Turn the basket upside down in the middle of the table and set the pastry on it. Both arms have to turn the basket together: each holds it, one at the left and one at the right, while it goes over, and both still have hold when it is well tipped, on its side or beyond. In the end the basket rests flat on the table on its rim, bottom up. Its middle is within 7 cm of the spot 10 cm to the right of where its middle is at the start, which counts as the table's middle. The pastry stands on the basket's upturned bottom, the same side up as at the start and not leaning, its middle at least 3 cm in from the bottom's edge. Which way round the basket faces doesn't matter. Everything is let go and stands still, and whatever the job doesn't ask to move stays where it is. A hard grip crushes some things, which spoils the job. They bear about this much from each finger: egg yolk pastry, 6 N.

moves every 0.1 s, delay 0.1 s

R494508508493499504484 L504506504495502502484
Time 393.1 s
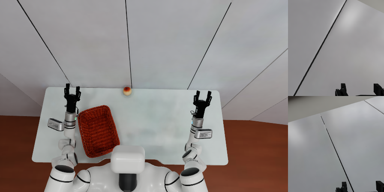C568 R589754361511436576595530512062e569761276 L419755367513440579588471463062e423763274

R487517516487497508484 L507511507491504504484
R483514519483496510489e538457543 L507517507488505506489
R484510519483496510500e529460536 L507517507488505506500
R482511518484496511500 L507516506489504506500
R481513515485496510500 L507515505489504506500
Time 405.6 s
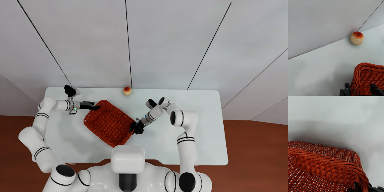C568 R493824322444579475576537446014e550716313 L439819363557577529576465445046e396733291

L506508505
L508508505
L506505504
L505503503
L504504503
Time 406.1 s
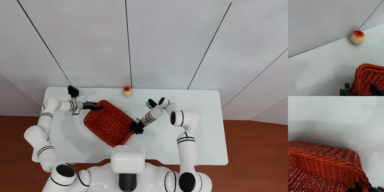C568 R493824322444579475576537446014e550716313 L441823364557576529575465445046e399735293

L504505504
L505505504
L505503503
L503501502500500500460
L501499501500500500460
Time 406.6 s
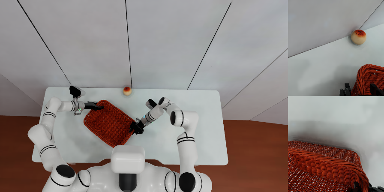C568 R493824322444579475576537446014e550716313 L443825365557577529576465445040e402737294

L501499501500500500467
L501499500500500499486
L501499500500500499487
L501499500500500500488
L501499501500500500488
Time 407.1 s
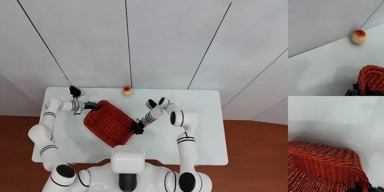C568 R493824322444579475576536446014e550716313 L443825365557577529576465445013e402737294

hold
R499500502
R499500502
R499500502
R499500502
hold
R499500502
hold
R500493503502500498505 L500492500503500498490
R501486504504499497500 L500485500505499497490
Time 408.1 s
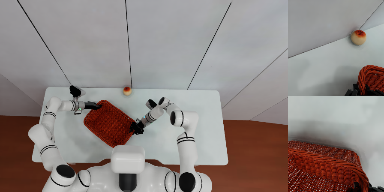C568 R493824322444579474576536446014e550716313 L443825365557577529576465445013e402737294

R500477507503494499500 L495479499508496494490
R499471510500490502500 L491476499511494493490
R500474508497487502500 L490481495512492492490
R500480505496486502500 L490486492513492492490
R501486505503487498490 L489491489513490492500
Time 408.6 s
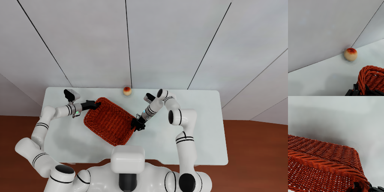C568 R496814325451581467584534459015e547711313 L444813365564561547575466442010e392739278

R503490504510488495490 L490492487512488492500
R505487514515489494490 L488493487507489497500
R506486521517489494490 L487492487502490501509
R504487519516489495490 L489492486501492503500
R504488519517489495490 L488494485501493504500
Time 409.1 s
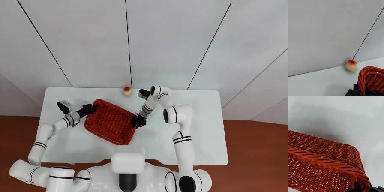C568 R499810328465590473594531483015e541701312 L441807360559548565581468450010e388744258

R504490520518489496490 L489496483500494505500
R503490522518488497490 L489497483500493506500
R501491522517489498490 L489498484501492506500
R499492520517489498490 L489498484501492506500
R497492519517489499490 L490499484500492506500
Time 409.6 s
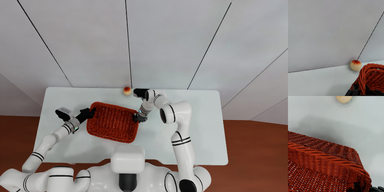C568 R502808335477597493596524512015e537687309 L438804352548551572588474460011e383737248

R496493519517489500490 L490499484501492507500
R495493520517489501490 L491498486501492507500e487472513
R494494520518489502490 L492498486501491506500
R493494519518490503490 L494498487500491506500
R494494517517490503490 L495499486500491506500
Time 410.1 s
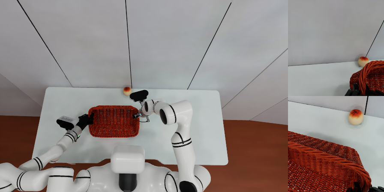C568 R502807343477596517591515537015e536681307 L436803344532554578595483473012e378727251

R494492518516490503490 L497497487500491506500
R494492516516491504490 L499497486499491505500
R495491514516492505490 L500496488498492505500
R495491512516494505490 L500496489498493505500
R495491511516496505490 L500496491499495505500
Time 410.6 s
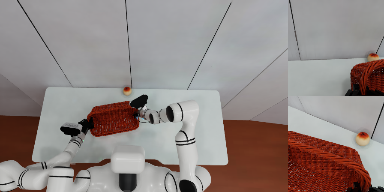C568 R501805349468587538582506556015e542682309 L435802338514558580599494487011e379730253

R495491509516497505490 L501498491499496505500
R497493506516498506490 L501500493498497505500
R497494504517499506490 L501500494498498505500
R498496502516501506490e494534506 L501502495498499505500e508515496
R498498501516501506490 L501503495498499505500e509516495
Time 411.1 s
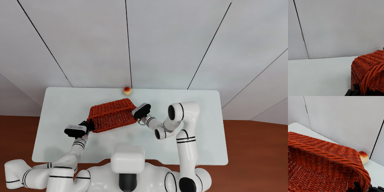C568 R500802351459570558579496561015e545693312 L435801335504560580600504492011e382737254

R498498501516501505490 L501504495505499504490
R499499500516501505490 L501503496512500504490
R498499499516500506490 L501503494514500505490
R498499498516500506490 L501502494514500505490e522518457
R498498498516501506490 L501502495515500505490e525516459
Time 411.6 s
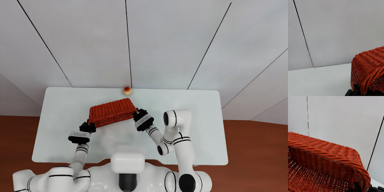C568 R500802351454548575580486558015e543715311 L435801334499546589599513494011e389745244

R498498498515501506490 L501503494514500505490
R499498498515501506490 L502502494514500505490
R499497498516500506490 L501501495515500505490e524515486
R499497498516500506490e515541478 L502501496515500506490e527517488
R500497498516501506490e518540476 L502501496515500506490
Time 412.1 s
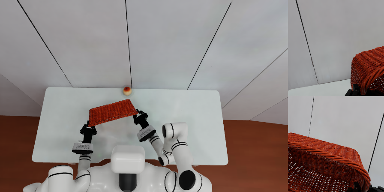C568 R499802350451524584581478554015e543736305 L435801333496523597598520499011e398752233

R502497499509501504490 L503500498509501504490
R502497500503502502490 L504500499503501502490
R500495502 L502498500
R500496502 L502499499
R500495502 L502499499
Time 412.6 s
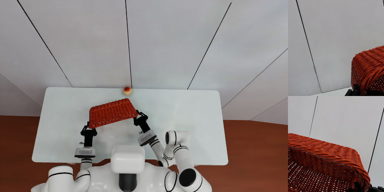C568 R499803349451511586582475551015e547746298 L435802332495510599597525502011e405757233

R500495503 L502499499
R500496503 L502500499
R500497502 L502501499
R500498502 L502501499
R500498501 L502501500
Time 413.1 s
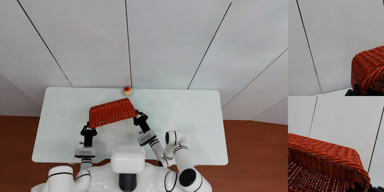C568 R499802350451511586583475550015e547746298 L435801332495509599597525503011e405757233

hold
hold
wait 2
R502508492 L503509491
R505516483 L506516483
R506518479499500500505 L506516481499499499507
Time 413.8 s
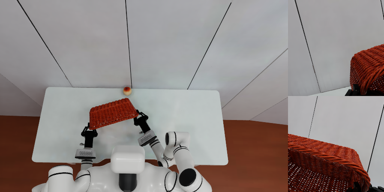C568 R500803348451510587583474550015e548747297 L436804330496510599597526501011e406757232

R505515481e516516485 L504511484e518503484
R503512484e519514486 L502509486e518502483
R504514485 L504509487
R504513488 L503507490
R503512488 L502505492
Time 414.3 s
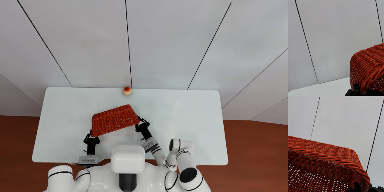C568 R502809341451509587583474549015e553754290 L438810322496511599597525501011e412758227

R502513488497499500540e513506491 L501505492500499499540
R502514488495499499540e516504495 L502507491498500498540e508497488
R506519483490500498537 L504511485494499496540e506492480
R507523476486501498518 L506516478490499494520
R503526473485501498506 L510518477488499493509
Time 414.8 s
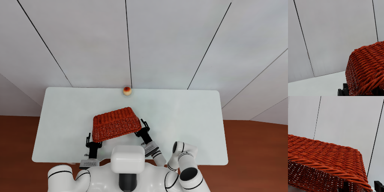C568 R502814334450516585583479552058e557757287 L442815316498517599598521498056e416758223

R501526473484501498500e513501497 L509520479487499493500
R503531475483501498500e517501496 L506524480487499492500
R508535477483501499500 L503531479486500492500e502490485
R507540478484500498500 L504540478485501492500e504493487
R505538481485500499500 L502531484488500494500
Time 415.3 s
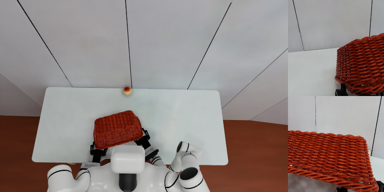C568 R504826323453537580584492554062e562757286 L447828306503539592600507493062e415753216

R504533484488500499500e511502495 L501527489490500495500
R506526489491500498500e513502494 L496520494493498496500
R510516487494500498500 L494510491497498499500
R513508484497500498500 L494502486
R514505480 L495498482
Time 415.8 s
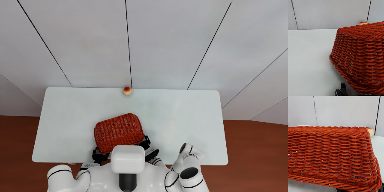C568 R505837316453549573584500554062e566758283 L450838299507551586600500491062e416753215

R515504480 L493499480
R516504478e518505483 L493499477e509492487
R517504477e520505481 L494499476e511492485
R521497484497500498500 L482490481499498500500
R522487495496500497500 L470480488498498500500
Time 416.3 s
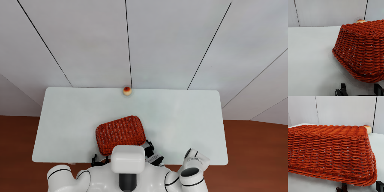C568 R511836307452549573584500555062e572758279 L449838288508551586600500491062e417748210

R521479506495500496500 L463473495496498501500
R518477510494500496500 L464473498494499502500
R514475514495500496500 L467471505494499501500e481461484
R512475516495500495500 L469472507494498501500e487462486
R509475518496500496500 L474471512496498501500
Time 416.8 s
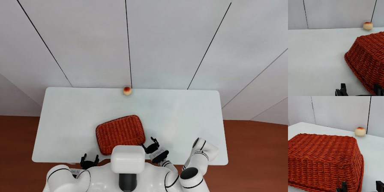C568 R517825310454556569584501555062e579749288 L437826288508557582600500491062e407734204

R507475520498500497500 L476471515497498500500
R505487511 L483482509
R504498502 L491494501
R503505496 L496500499
R503505496 L496499501
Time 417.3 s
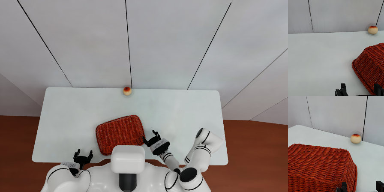C568 R519815318456559568584500554062e581738297 L429816293507560579600500491062e403724201

R503505496 L495498501
R502505496 L495498502
R502503497 L496498502
R502502498 L498499501
R501501499
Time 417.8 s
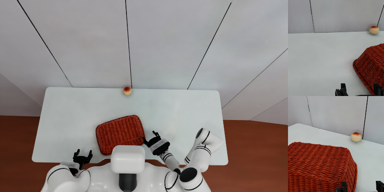C568 R519816317457560567584500554062e581738297 L429816293506560579600500493062e404724201

hold
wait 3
L506495512
L513490525
L519487530500500498500
L520490529499500497500
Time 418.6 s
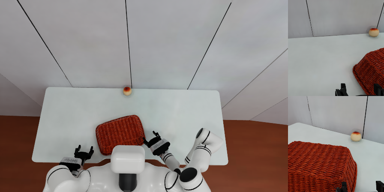C568 R520816317457560567584500554062e581738297 L431813300505560579599504490062e408727200

L521491531499500495500
L520497532498502497500e450528544
L513498520
L513497521500502500500
L516499526499503500500
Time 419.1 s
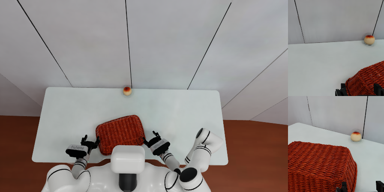C568 R519816317457560567584500554062e581738297 L439810312508561579599500489062e403736208

L522495535500504499500
L514496522
L515497522500502499500
L517501526499503500500
L522499534500504499500
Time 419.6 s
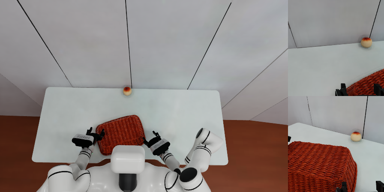C568 R519816317457560567584500554062e581738297 L445810323510563577599501486062e398746224

L513499522e503514524
L513499521e506513523
L516503526499502500500
L521501534500504500500
L514499522
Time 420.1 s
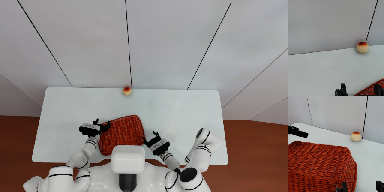C568 R519816317457560567584500554062e581738297 L453811338514563576598500481062e399755242

L514501521500502500500
L515505526499503500500
L521503533500504500500
L514500521e509505520
L515501521500502500500e511504519
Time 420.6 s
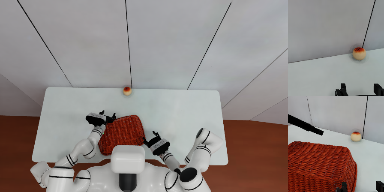C568 R519816317457560567584500554062e581738297 L460812350517564575597501477062e403758258

L516507526499502499500
L521506532500504499500
L514501520500503500500
L514502520500502500500
L516507527500502500500
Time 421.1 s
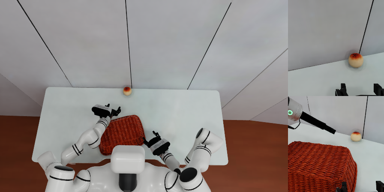C568 R519816317457560567584500554062e581738297 L467815361520565573597500474062e408759269

L520508533500504500500
L515503520500503500500
L513504520
L515510525
L518510529501502499500
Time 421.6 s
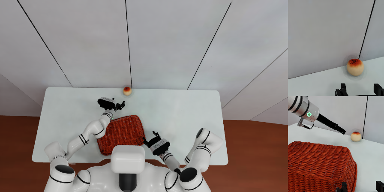C568 R519816317457560567584500554062e581738297 L473820373521566572596501472062e414757279

L516505519
L510506515
L508508514
L508508513
L509506511
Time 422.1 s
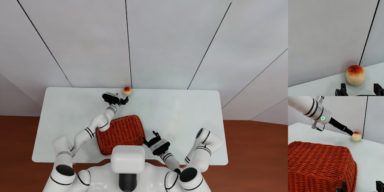C568 R519816317457560567584500554062e581738297 L477824382522565572596500470062e422756286

L507504509
L506503507e506494510
L505503506e505494510
L503502508
L502502508
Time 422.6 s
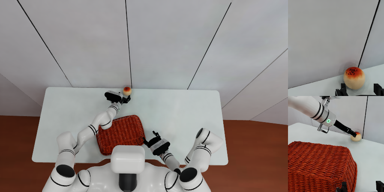C568 R519816317457560567584500554062e581738297 L480827386523565572596499470062e426755290

L504502506
L504500504
L502499502
hold
hold
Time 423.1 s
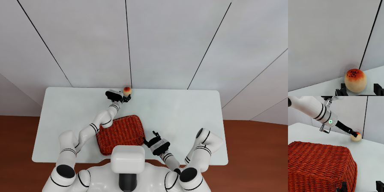C568 R519816317457560567584500554062e581738297 L481828387523565572595500470062e428754291

hold
L503505507
L504510513
L506507509
L508504508
L506506508
L504505507
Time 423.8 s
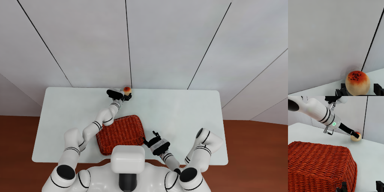C568 R519816317457560567584500554062e581738297 L481832392522565572596500470062e434753294

L506504506
L504504506
L505503505e514492508
L505501504e510493507
L503501506
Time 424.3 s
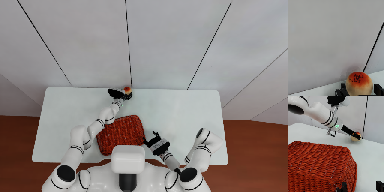C568 R519816317457560567584500554062e581738297 L483835394523565572596498471062e440751296

L503503505
L505503504
L505501502500501500495
L505499500500501501495
L503499500500501500495
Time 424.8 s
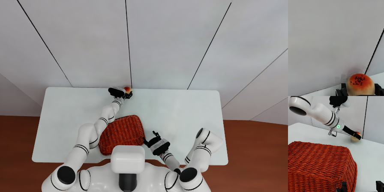C568 R519816317457560567584500554062e581738297 L483836396522565572596500470059e450748298

L500500500500500500495
L498500501500500500495
L499499501500500501495
L501499500500500500495
hold
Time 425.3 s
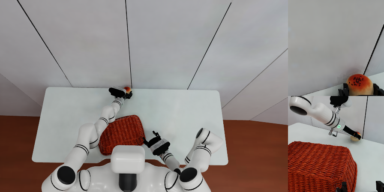C568 R519816317457560567584500554062e581738297 L483836396522565572595500470052e450748298

L496501500
L498501500
hold
L502500500
L503499500
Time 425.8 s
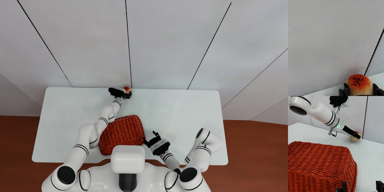C568 R519816317457560567584500554062e581738297 L483836396522565572596500470049e449748298

L502500500
hold
hold
Le496501500
Le495501500
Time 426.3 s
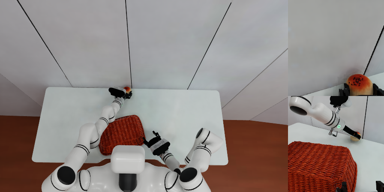C568 R519816317457560567584500554062e581738297 L483836396523565572595500470049e451747298

Le495501500
Le494502500
Le494502500
Le493502500
Le493502500
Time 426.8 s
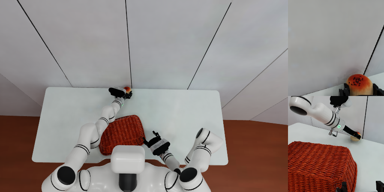C568 R519816317457560567584500554062e581738297 L484836396523565572595500470049e451747298

L500499499500500500495
L499498498500500500495
L493498495500499501495
L490498492500499501495
L491497488500500501495
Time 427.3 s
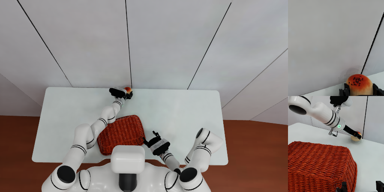C568 R519816317457560567584500554062e581738297 L485835395523565572595500470048e445749297

L489498488499499501509
L491499491
L493499492
L495498492
L495499492
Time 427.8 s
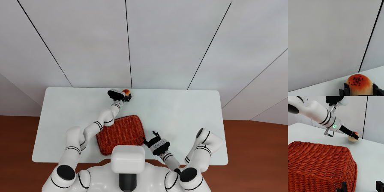C568 R519816317457560567584500554062e581738297 L483834390523566572595500470048e434752295

L494499493
L495499492
L495498493
L496499496e492497501
L497500499e495496503
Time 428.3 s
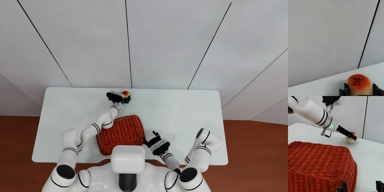C568 R519816317457560567584500554062e581738297 L481833387523566572595500470048e430753293

L498498501
L499498500
hold
hold
hold
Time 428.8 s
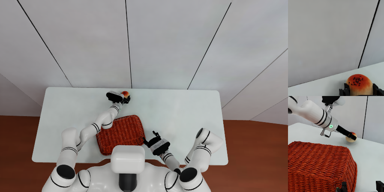C568 R519816317457560567584500554062e581738297 L481833387523566572595500470048e429753294

hold
hold
L498486491
L496473481500501500500
L490466470500507500500
L484466462500511500500
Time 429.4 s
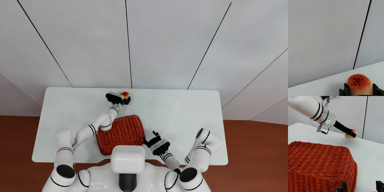C568 R519816317457560567584500554062e581738297 L482825381526565571594500466048e421751292

L482470458500515501500
L483474455500518501500
L486480460500516501500
L487484466500513501500
L491487467500513500500
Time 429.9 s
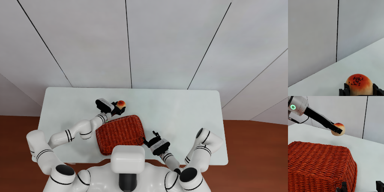C568 R519816317457560567584500554062e581738297 L477811360544565562581500442048e396738286

L493492480500508500500
L493494479500508500500
L496492470500512500500
L494493466499513500500
L492496467500511500500
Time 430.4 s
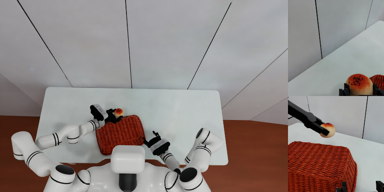C568 R519816317457560567584500554062e581738297 L474807345556565551568500427048e386727282

L493498466500510500500
L493501465500510500500
L495500478500507500500
L496504482
L498505483
